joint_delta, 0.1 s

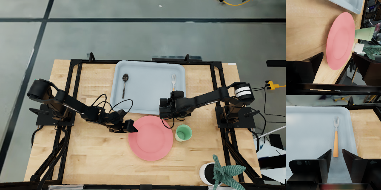R joints 4 104 61 -52 40 97, 90 -165 64, 65 -2 -76, -2 -100 1, 28. L joints -11 93 31 23 0 -90, -88 79 52, -17 -75 -63, -14 -62 77, 77. Camera -305 26 1031, 40 -1 -91, 1 -100 1

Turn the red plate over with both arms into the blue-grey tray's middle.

R542370511450507339509 L502545530519504498503
